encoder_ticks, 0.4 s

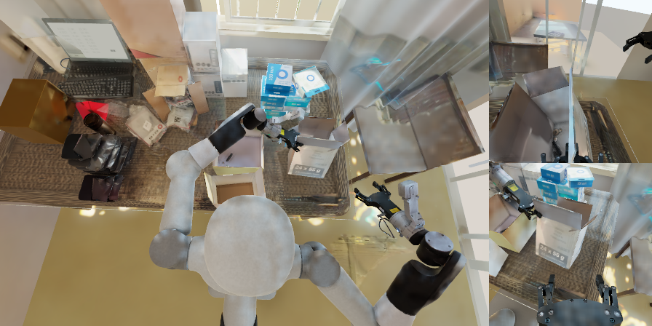R joints -69 43 108 -123 54 59 65, 256 -434 352, 76 30 -58, 37 -93 1, 69. L joints -84 3 76 -55 -55 32 -54, 462 -217 255, -13 -85 -51, -99 8 11, 5. Camera 80 10 1119, 30 2 -95, 7 -100 0
1268,2538,3280,645,2666,2714,2789,69,1097,2077,2917,1425,1422,2415,1437,5

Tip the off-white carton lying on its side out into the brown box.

1268,2538,3280,645,2666,2714,2789,69,1104,2065,2938,1450,1440,2371,1405,0
